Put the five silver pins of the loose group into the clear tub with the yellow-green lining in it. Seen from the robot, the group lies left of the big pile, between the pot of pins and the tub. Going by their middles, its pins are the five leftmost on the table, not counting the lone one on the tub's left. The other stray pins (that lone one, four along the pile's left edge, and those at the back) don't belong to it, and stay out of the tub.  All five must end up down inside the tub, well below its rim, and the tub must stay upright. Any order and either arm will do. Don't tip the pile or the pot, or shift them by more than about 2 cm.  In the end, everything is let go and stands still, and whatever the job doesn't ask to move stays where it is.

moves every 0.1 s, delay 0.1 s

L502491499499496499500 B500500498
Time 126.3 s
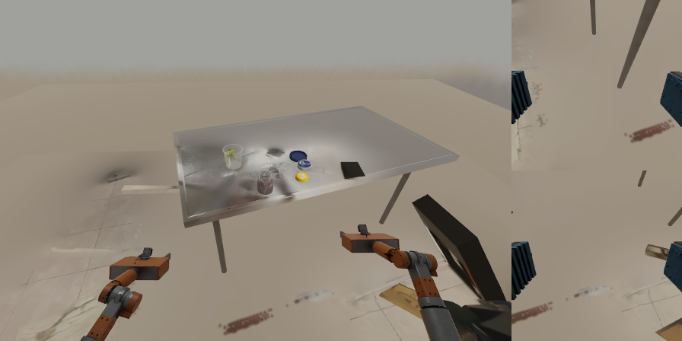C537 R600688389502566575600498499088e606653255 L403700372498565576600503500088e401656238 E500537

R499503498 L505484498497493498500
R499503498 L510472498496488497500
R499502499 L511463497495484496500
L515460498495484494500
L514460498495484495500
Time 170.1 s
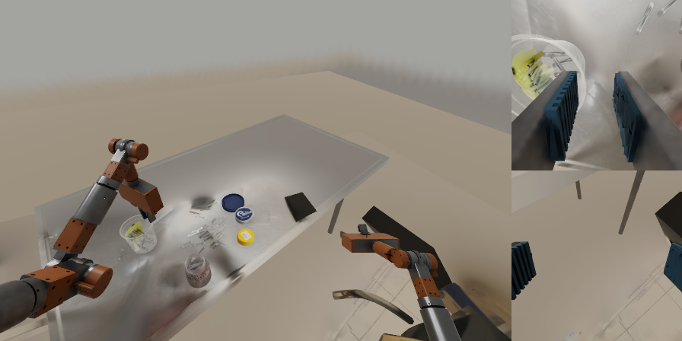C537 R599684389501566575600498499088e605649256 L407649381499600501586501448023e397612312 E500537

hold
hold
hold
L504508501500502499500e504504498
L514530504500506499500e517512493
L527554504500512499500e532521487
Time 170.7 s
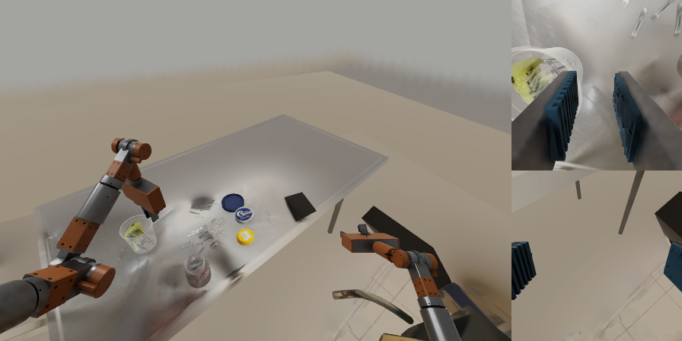C537 R599684389501566575600498500088e605649256 L408652382500600502584501446023e400613312 E500537

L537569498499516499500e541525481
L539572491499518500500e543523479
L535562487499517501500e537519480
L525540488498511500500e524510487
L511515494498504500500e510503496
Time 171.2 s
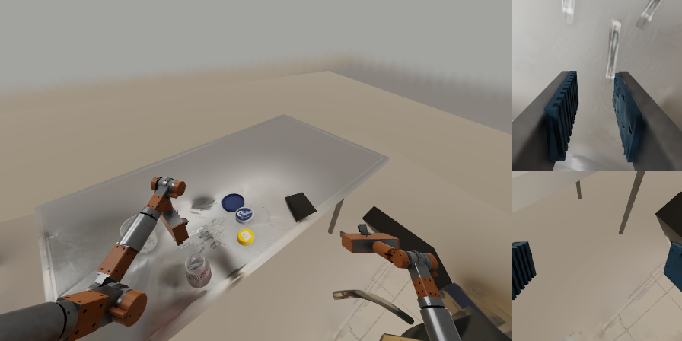C537 R599684389501566575600498499088e605649256 L426685380499600501565501424023e418624303 E500537

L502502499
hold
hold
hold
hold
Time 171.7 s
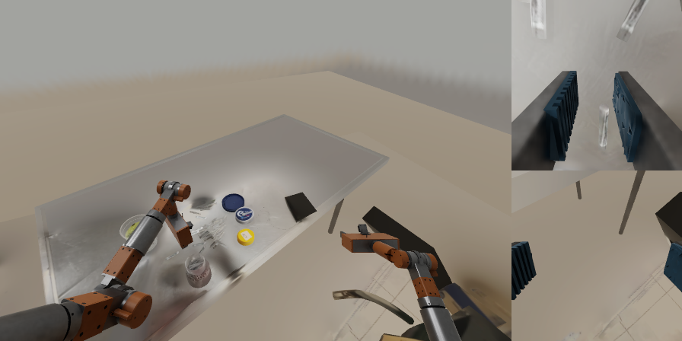C537 R599684389501566575600498499088e605649256 L428687379500600500563500422023e421625301 E500537

hold
L496500495500504500500e499506494
L486501482500512499500e497516483
L478501472500517499500e496522474
L481501476500512500500e497518478
L492501489500504500500e498508490
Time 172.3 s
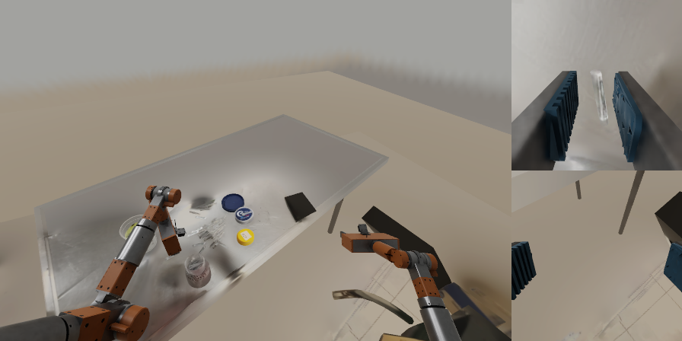C537 R599684389501566575600498500088e605649256 L421687370500600500547500412023e420630296 E500537

L499501498
hold
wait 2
L499506500500501500500
L499512500501502501500
L500510499
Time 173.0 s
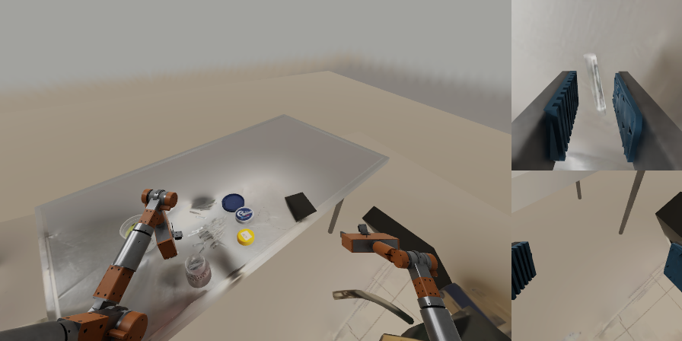C537 R599684389501566575600498499088e605649256 L420688370500600501546501411023e419632294 E500537

L500508499
L500508500
L500507500
L500505500
L500502500500500500482
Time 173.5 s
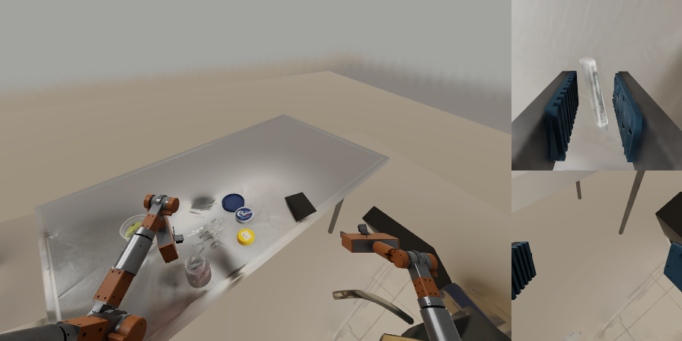C537 R599684389501566575600498499088e605649256 L420692370500600502545501411023e419633293 E500537

L500500499500500500482
L497501499499500500491
L499500499
hold
hold
